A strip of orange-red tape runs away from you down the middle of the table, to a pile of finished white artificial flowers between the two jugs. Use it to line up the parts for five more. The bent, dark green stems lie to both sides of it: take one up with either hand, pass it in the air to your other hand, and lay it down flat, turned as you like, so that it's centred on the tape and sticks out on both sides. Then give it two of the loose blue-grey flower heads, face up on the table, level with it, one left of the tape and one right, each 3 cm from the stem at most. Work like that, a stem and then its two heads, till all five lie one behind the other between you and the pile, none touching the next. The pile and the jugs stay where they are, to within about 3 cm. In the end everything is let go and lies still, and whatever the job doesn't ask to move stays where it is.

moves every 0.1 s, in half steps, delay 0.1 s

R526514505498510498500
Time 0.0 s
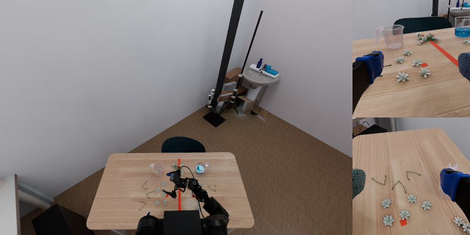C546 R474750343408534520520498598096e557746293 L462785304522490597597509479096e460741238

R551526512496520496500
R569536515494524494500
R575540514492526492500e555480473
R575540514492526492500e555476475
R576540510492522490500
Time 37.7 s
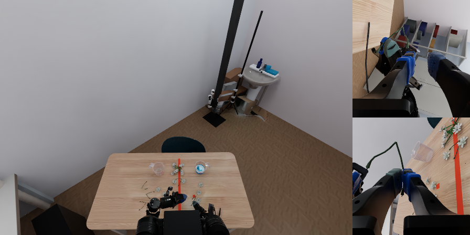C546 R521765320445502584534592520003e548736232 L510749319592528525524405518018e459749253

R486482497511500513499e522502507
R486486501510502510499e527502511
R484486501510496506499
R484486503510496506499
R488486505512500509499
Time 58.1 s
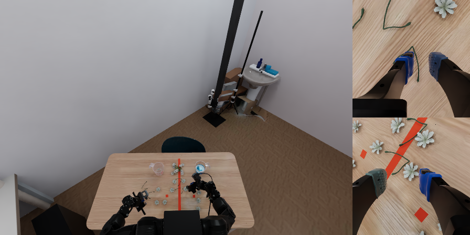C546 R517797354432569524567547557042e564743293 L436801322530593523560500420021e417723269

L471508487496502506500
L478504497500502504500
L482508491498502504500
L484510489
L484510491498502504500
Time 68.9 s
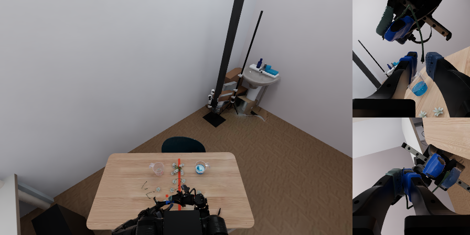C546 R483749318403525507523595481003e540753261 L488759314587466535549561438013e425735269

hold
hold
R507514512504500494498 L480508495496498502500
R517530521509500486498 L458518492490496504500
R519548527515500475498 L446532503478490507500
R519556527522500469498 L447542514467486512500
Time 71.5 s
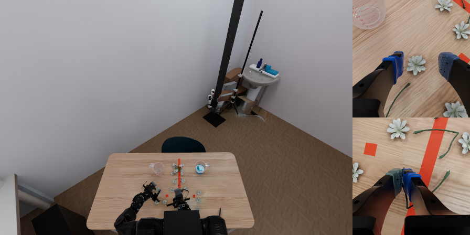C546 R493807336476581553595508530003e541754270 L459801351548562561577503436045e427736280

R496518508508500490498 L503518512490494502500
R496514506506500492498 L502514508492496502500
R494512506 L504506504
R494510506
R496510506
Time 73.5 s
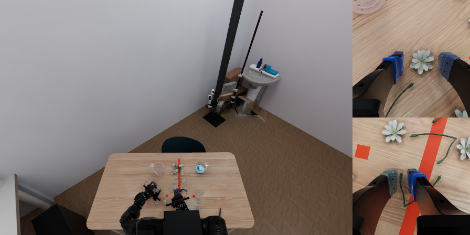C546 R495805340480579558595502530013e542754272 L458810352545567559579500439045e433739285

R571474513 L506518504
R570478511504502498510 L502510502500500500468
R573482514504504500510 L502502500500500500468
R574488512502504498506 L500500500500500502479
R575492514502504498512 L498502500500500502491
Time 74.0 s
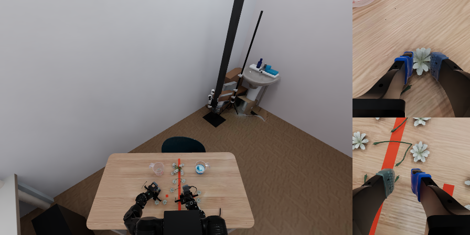C546 R513801343482578559597502526023e553752270 L459812352546566559579500439022e436741287

R575494516502502498512 L498502498500500500491
R575496516502502498507 L498500500500500500491
R567498513504502498512
R558502511504502498512
R548506506500502498507
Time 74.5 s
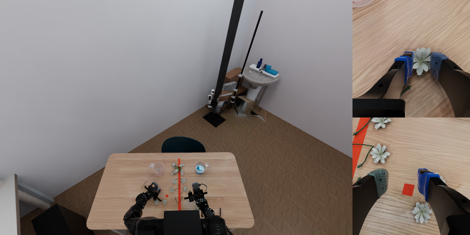C546 R528800347483577561597502524044e561749269 L459812352546566559579500439022e436741287

R538506504
R524504503
R518506503
R516508503502500500500
R516510503
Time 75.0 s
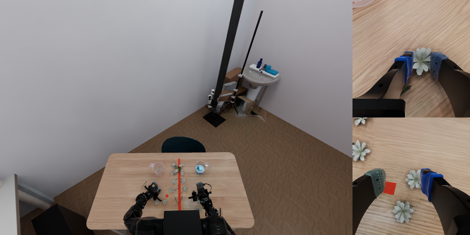C546 R534802348484578561597502523045e563748269 L459812352546566559579500439022e436741287

R514510503
R512508503
R512506503502502500500
R510504504
R506502504
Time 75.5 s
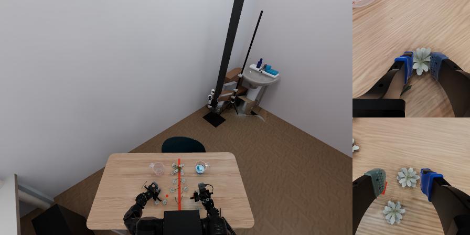C546 R537804348485578561598501522045e563748269 L459812352546566559579500439022e436741287

hold
R498496504
R498496502
R498496502
R500520504 L512480491500506500490
R502544504 L525460483500514500490
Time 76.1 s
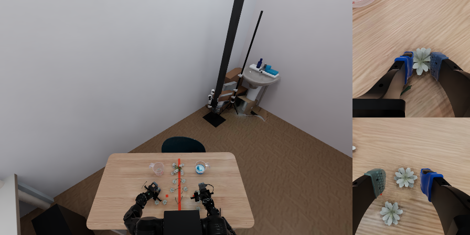C546 R538805349485577562598501522045e563748270 L460811352546567558578501437022e434740286

R502546500 L541458470502522498490
R490534500 L546474456500528500490
R492518502 L542488460498524500490
R492508500500498500469 L546496458498524500490
R492502500500498500469 L554500455498528500490
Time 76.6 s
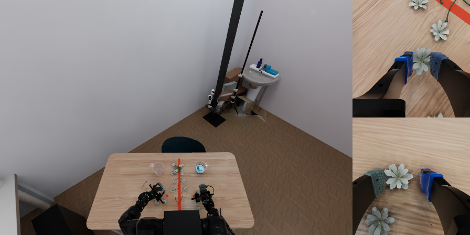C546 R540812349486578562598501521034e561749272 L471804346557565549564502423022e430738283

R492502500500498500480 L548502458498524500490
R494502500500500502491 L546508462498522500490
R494502498500500502491 L548512462498524500490
R494502498500500500491 L550510464498522498490
L537504478500514496490
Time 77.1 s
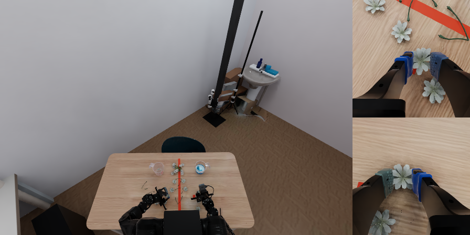C546 R539812349486577562598501522024e560750272 L481806337564568536547501412022e431738283

L527508485500512498490
L523512485500512498490
L525512487500510498490
L520510491500508498490
L518508493500508498490e507500516
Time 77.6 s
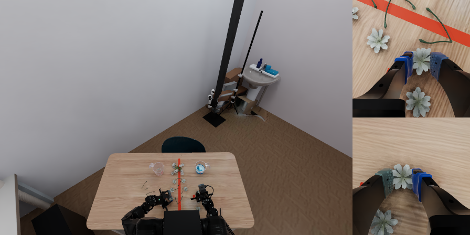C546 R538812349485577562598501522024e560750272 L486809334568567530540501408022e433740284

L512504497e503498514
L510506498
L508508502
L510512496
L508508496
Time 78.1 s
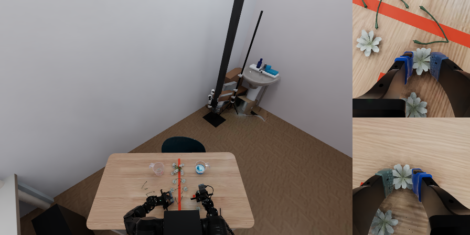C546 R538812349485577562598501522024e560750272 L488811333569567528538501407022e435740286

L508504498500500498521
L506500498500500498521
L504500498500500500514
L504500498
L504500498
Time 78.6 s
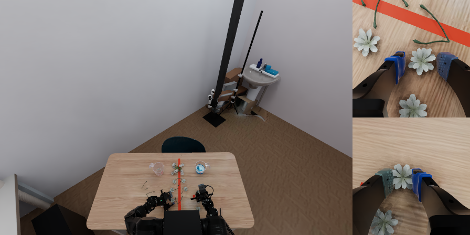C546 R538812349485577562598501522024e560750272 L488812333568567529538501407041e435741286

L504500498
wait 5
R488480495500492500490 L496480500498494500500
R476458491500486500490 L492462502496486500500
R459458482500476500490 L484460501492474500500
R449470472500468498490 L470472499488468503500
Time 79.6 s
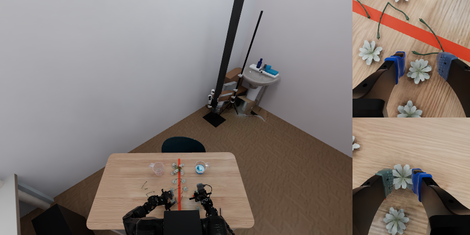C546 R533806348479576561596502530024e561749271 L489806334566567533546499411041e433740284

R461486474500476498490 L480484493490478502500
R459492476500476500490 L478486495492478502500
R447498471500470498490 L472484499490470504500
R455498478500476498490 L476486497492478502500
R455506478500478500490 L474488495492478502500
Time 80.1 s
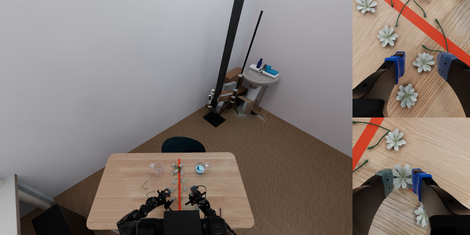C546 R520805341467577554586502551024e563748271 L484801334557571542564493424041e428737278

R443512475500472500490 L468488498490470504500
R453510480500478500490 L474490497492478502500
R463514488500482502490 L472492497492478502500
R465526488500480500490 L464490500490468504500
R472530491500486500490 L460488500488464503500
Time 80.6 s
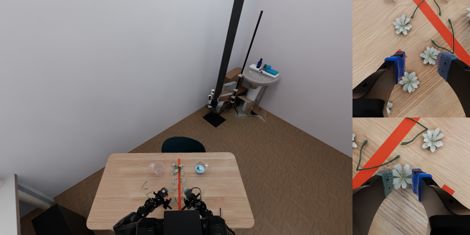C546 R510809336458578547575501566024e561749272 L478798335544575549581489443041e426735275

R484524497 L460492496488464501500
R496512504500500500520 L458494498488464501495
R498504502500500500520 L458496498486464503495
R500498504502498500514 L460496500488464503494
L460496500488464501500
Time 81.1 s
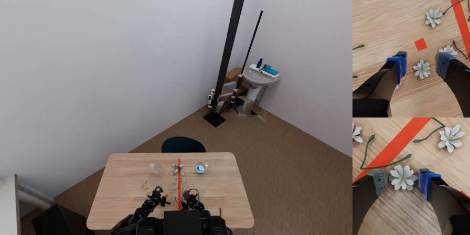C546 R508812336456577546574502567042e559750273 L468797336526581552595486473036e424734271

L460498498488464501495
L458500500488464503500
L460502500488464503495
L462502502490464502500e513514487
L464502502490464502495e517518487
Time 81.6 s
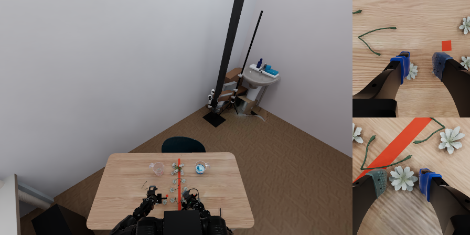C546 R507812336456577546573501568042e558750274 L457797336507587549599488507029e425734269

L466506498488464501500
L468508498488464499495
L464510502488464501500
L464510506490464502495
L466510508492462502500e571554481
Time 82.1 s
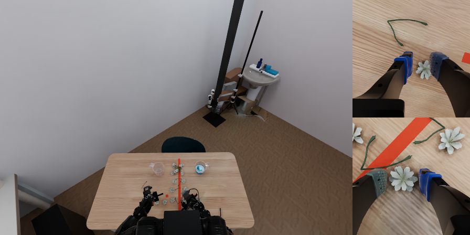C546 R507812336456577546573501568042e558750274 L448798335492592538592493538022e430739268

L482508505496474500500e563544481
L496520490490478496500
L488520493490478498500
L480514501494476500500
L490508504498484500500e542520502
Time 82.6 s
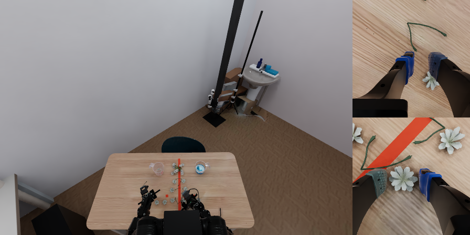C546 R507812336456577546573501568042e558750274 L443802335483594530582497557020e441747267

L496508506498486500500e538518504
L498512502496486500500
L496514502496484500500
L492512504496484500500
L496510504496484500500
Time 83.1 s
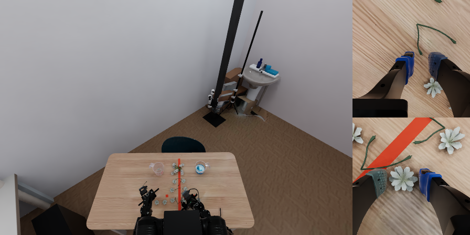C546 R507812336456577546573501568042e558750274 L442805335479595524575500566020e448750268

L498506506500490500500e528508509
L502502506
hold
L496498502
L496498502
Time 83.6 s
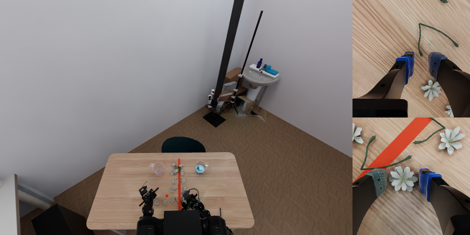C546 R507812336456577546573501568042e559750274 L442805335479595522572500570020e453751269

L496498502
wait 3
R502478500496502504500 L502522502
R504456500494502506500 L504544502500502500500
R514448501489504512500 L508544496
R524460497485504511500 L506528498e532506510
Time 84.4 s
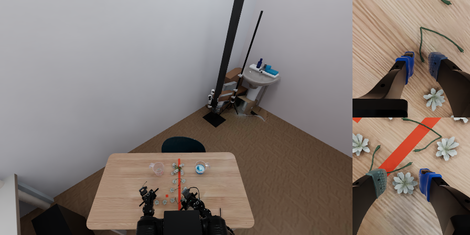C546 R507805336452576543574509567042e561749273 L441811335478595523572500569020e455752270

R528472499488504509500 L502516502e532506508
R520482499492502506500 L508512498
R518486497492502506500 L508506498498500498480
R516486497492502506500 L506506496498500498480
R518488499492502504500 L504506496498500498492
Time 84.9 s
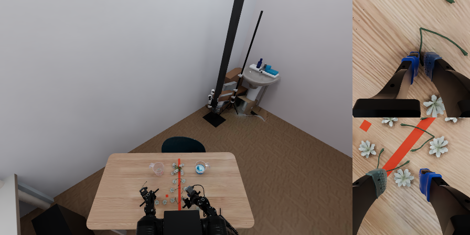C546 R511799336447576538574520564042e565747273 L441813336477594524572500569002e459752271

R514490499494500504500 L504506496
R514490499494500504500 L504506494e514502501
R514488499494502504500 L504504494e516502501
R514490501496502504500 L506506494
R508496498 L506504496
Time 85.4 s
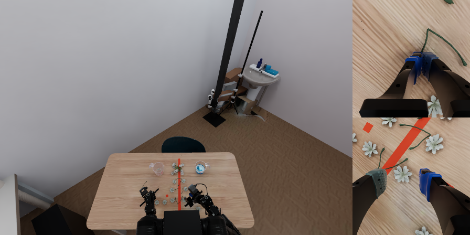C546 R513797337444575535574526562042e567746273 L441813336477594524572500569002e460752272

R506500496 L504504496
R502502496 L502504496
L502502496
L502502496
L502502498
L502502498
L504502498
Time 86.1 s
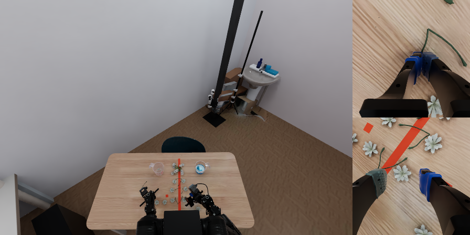C546 R514797336444575534574526562042e568746273 L441813336477595524572500569002e460752270

L504502498
L504502498
R492478500490502510500 L508480496506500496499
R484458497479504519500 L514458497512502493499
R480442503477504523500 L516446495525502487499
R482438505477504525500 L516446491533502486499
R482436509477506525495 L521452483535500484499
R484438509477506523495 L525454481533502482499
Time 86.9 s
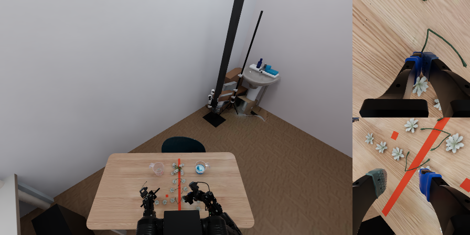C546 R509785334430569519567555549041e568745274 L448801336492589544573475564002e462751261

R482438509477506525492 L527456481533500482499
R480436507477506525495 L527454481533500484499e497478436
R480436507477506525492 L531458479531500483499e491476436
R478436507479506527495 L531458479531504485499
R478436507477506527492e462522504 L529458481533504486499
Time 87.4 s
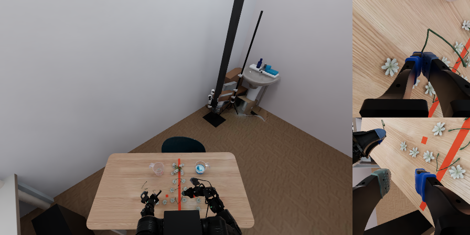C546 R505771334417556508555578530029e566746277 L457790334508572569567445549002e464747247

R476436505475506527495e454526504 L529458481533502484499e494472452
R468432506476508531492 L531462481531500481499e486472453
R470434503477506529495 L537462482531504483499
R472438501477506527500 L535460484531504485499
R470438501475506529500e440522505 L535460486531502483499e485478473
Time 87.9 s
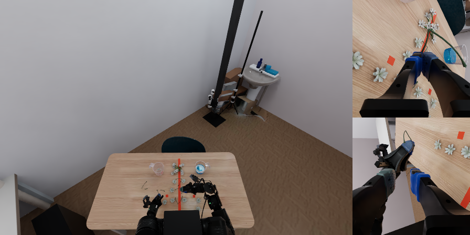C546 R500757334408539501539592507021e558750279 L466779332520545587557422527002e464742238

R460444496475506531500 L539460488533502482499e477480477
R452452494477508529500 L539462486533506484499
R468474492487504517500 L537466486531504483499
R486488495498500508500e458510496 L539464490531502483499e482496497
R496498500e462508498 L524480495516500491499e470498501
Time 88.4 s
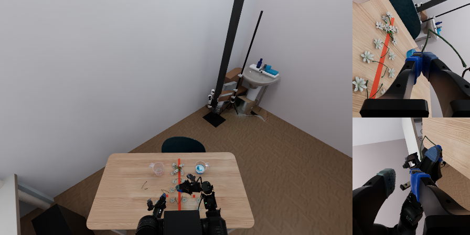C546 R494748332403524500524597492021e549753278 L476768330526511596541409499002e463739235

R492492502 L522482495514506493499
R494494500 L520474499522504491499
R496498502 L524476499520502491499
L514484503514500497499e471506513
L514482507512500497499e463508516
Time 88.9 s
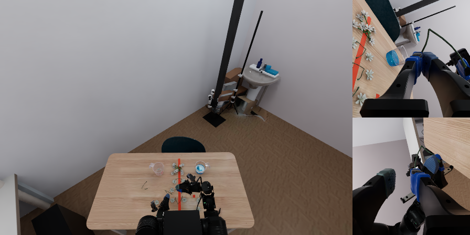C546 R493748332402522500522597492021e546754278 L481764329527496596533407487002e460740236

L516484507512506499499
L512482509514504497499
L510484508514502497499
L510484508512500497499e477510521
L512484509512500497499e473510523
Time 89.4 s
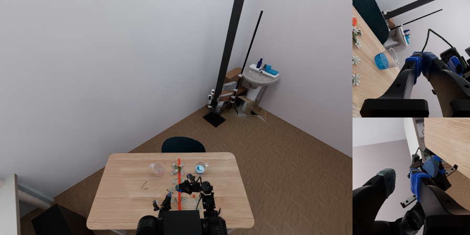C546 R493747333402522500522597492021e545754278 L484762330528487595529407478002e457742239

L510486506510504498499
L502490506506502500499
L500492504
L500494502
L500494502
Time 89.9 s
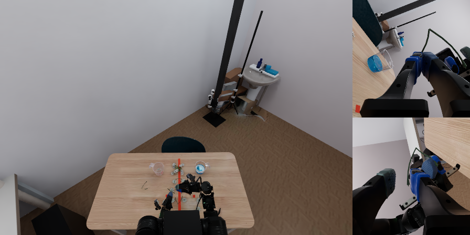C546 R493748333402522500522597492021e545754278 L486761331529484594527407475002e455743241

L500494502
L498494502
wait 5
R490504492
R483508485504500500500
R479508483
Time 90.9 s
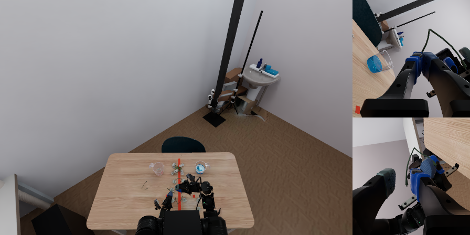C546 R492748332403522501522597493021e545754277 L486760331529483594528407475002e454743241

R481506485504498500500
R484504489
R486502489
R486504489
R486504489
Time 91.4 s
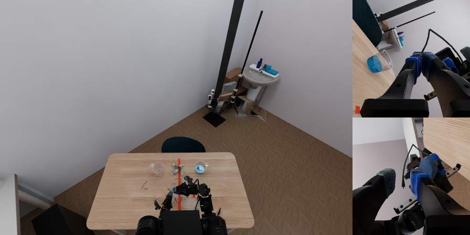C546 R488750329403523500522597495021e543754275 L486760331529483594528407475002e454743241

R486502489
R490500492
R496500494502498502480
R498500498502498500480
R500500498500500500492
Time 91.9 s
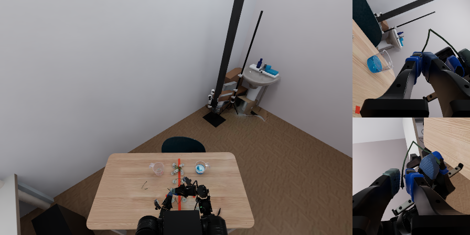C546 R487750328403522500522597496004e542754274 L485760331529483594528407475002e454743241

hold
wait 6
L500500500500500500514
L500500500500500500512
L502500500500500500509
hold
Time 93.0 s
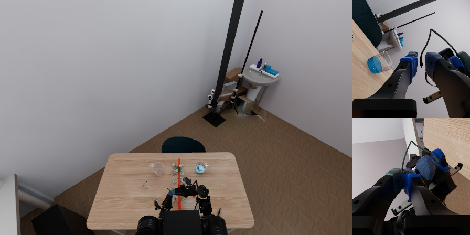C546 R487750328403522500522597496003e542754273 L485760331529483594528407475012e454742241

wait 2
R508514502506496498498 L491508484502502506500
R518530503514494497498 L482514467502506510500
R522546501524490493498 L476526465499512522500
R524554495531488489498 L477534469498518532500e434478507
R522556491533486490498 L479536479500520536500e427480521
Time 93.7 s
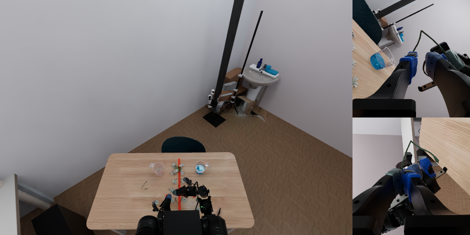C546 R489756327403524497523596515003e544754273 L482762326537484591537412470013e449740241

R521556489533486490498 L485538483500524538500
R521558487533486488498 L482536491502522538500
R519556485533486488498 L482536495504522536500
R519556485533484490498 L482536501504522536500e452488538
R517556485533484490498 L484536505502520536500e450488544
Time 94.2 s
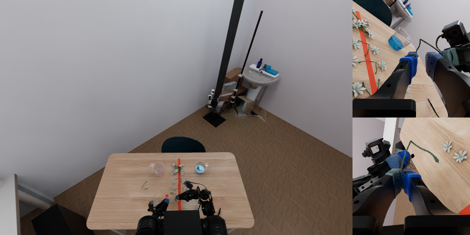C546 R493768324406533493526584548003e549753272 L479772323557498582555427460013e437737246

R517556487531486489498 L488536505504522536500
R517554485533486490498e530492497 L488536507504522536500
R517556485533484490498e603464527 L488536509504522536509
R521560479533482488498 L488536509504522534509e470490543
R539570478533480478498 L487536511502520534511e470490545
